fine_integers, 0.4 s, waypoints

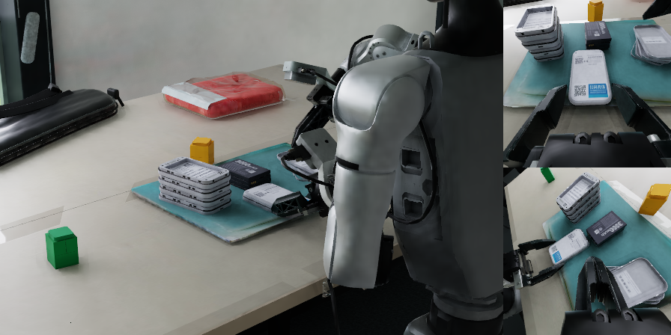R 333 -55 73, 14 72 -68, 86 -43 -28, 0. L 254 22 20, 87 3 -49, 3 -100 -1, 67. Camera -626 849 550, 71 -60 -37, -65 -76 0
33308,-5510,7279,-21293,-11583,-6660,0,25407,2203,1979,-26928,-287,-15654,6651

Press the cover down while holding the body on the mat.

33302,-5522,7272,-21279,-11643,-6653,0,25510,2164,2193,-26994,-462,-15572,6592
